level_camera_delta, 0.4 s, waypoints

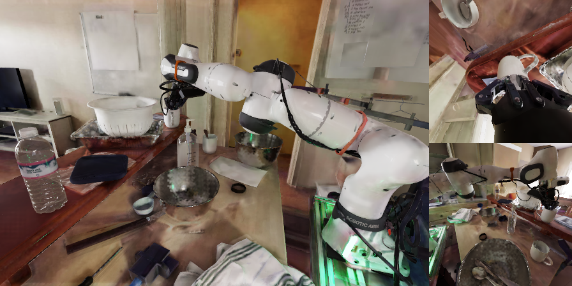R -207 266 1062, -30 92 26, -65 0 -76, 26. Camera 505, 2 38 93, 100 -4 0

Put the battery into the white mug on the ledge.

R501425499500499500520
